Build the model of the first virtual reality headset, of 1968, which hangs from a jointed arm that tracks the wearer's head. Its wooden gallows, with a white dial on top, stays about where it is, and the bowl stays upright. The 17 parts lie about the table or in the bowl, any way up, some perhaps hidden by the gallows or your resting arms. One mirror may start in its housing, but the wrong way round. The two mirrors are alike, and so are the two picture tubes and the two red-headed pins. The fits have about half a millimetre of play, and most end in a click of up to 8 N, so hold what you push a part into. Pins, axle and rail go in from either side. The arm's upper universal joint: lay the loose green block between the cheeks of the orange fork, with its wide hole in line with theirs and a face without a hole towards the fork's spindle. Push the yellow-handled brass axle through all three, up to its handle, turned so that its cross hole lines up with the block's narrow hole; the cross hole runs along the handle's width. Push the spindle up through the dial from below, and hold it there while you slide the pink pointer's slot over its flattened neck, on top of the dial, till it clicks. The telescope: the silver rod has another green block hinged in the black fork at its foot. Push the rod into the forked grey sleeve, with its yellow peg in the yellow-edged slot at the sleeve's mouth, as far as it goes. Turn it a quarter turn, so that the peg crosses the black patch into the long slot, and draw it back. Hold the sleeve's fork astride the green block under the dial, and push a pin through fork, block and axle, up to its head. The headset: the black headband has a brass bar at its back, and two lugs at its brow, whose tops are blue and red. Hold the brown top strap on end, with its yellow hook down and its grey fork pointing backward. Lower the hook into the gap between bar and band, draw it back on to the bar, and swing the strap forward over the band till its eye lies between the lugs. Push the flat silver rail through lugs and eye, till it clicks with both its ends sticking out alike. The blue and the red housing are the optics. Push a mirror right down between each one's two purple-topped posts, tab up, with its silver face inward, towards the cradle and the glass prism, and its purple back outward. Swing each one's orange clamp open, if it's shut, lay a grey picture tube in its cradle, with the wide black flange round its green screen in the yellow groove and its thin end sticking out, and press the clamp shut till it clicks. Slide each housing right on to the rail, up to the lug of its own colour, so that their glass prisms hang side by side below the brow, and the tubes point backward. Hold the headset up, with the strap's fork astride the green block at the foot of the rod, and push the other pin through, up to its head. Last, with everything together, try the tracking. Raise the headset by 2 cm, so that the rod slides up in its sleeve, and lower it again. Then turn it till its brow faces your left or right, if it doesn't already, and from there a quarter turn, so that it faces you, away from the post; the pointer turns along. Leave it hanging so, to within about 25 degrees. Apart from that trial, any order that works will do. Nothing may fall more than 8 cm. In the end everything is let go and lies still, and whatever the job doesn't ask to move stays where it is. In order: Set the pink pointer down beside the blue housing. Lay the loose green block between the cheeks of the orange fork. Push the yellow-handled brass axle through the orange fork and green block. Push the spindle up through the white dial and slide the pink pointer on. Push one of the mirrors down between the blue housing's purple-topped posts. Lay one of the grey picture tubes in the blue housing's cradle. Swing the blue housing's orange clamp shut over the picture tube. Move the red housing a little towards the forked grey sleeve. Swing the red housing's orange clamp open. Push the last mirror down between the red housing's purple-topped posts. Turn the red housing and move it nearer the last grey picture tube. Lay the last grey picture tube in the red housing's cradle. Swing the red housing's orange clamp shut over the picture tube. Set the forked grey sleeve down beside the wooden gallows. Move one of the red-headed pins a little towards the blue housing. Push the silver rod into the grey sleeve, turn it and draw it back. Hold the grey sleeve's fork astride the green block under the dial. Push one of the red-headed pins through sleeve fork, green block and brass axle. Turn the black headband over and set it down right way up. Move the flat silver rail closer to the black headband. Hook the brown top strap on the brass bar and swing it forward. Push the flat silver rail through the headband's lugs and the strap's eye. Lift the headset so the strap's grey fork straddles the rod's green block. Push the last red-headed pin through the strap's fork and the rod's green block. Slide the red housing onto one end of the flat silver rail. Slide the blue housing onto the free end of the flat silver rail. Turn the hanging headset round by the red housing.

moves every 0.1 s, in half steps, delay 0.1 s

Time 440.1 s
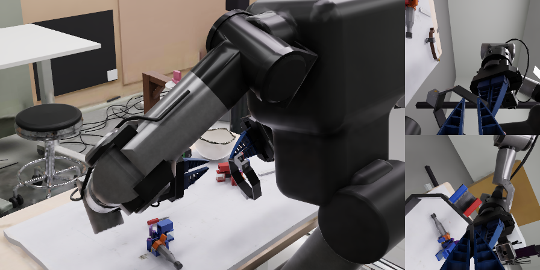C523 R517642537436525427448417518004e626607582 L504647543576503565502400502014e469605453

R514546500496506465497e499506494
R514546502496508465497e499506494
R514548504494510465497e497506494
R513548506496512465497e497506494
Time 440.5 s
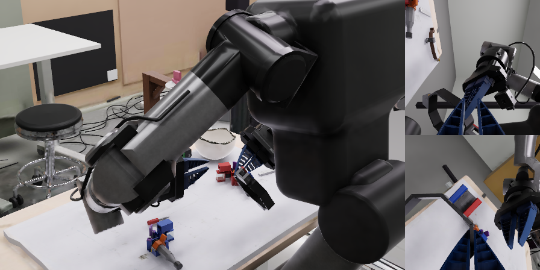C523 R520654537441540430427436525004e626608581 L504647543576503565502400502014e469605453

R515552510497514463497e497506494
R515548512497516463497e497506494
R514548518499518464497e497506492
R513546522498520466497e499506492
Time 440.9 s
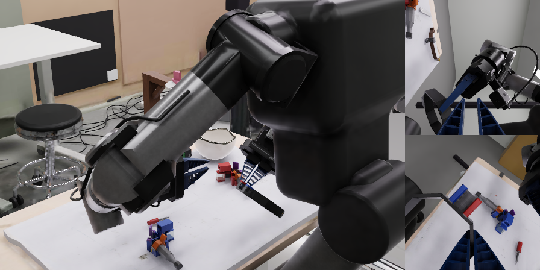C523 R523665540447555436416459535004e625609579 L504647543576503565502400502014e469605453

R513546524500522468497e499506492
R513546528500526468497e499506492
R512542530500528468497e499506492
R512540532502528470497e497506494
